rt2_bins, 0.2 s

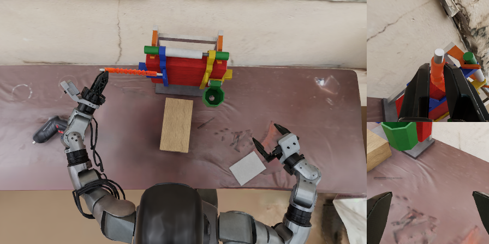R 252 -280 175, 74 48 -47, 56 -83 3, 81. L 407 238 243, 87 -45 19, -44 -55 72, 14. Camera 158 2 860, 17 -1 -98, 4 -100 2

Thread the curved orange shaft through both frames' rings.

0 128 128 128 128 128 128 0 128 124 128 128 128 128 255
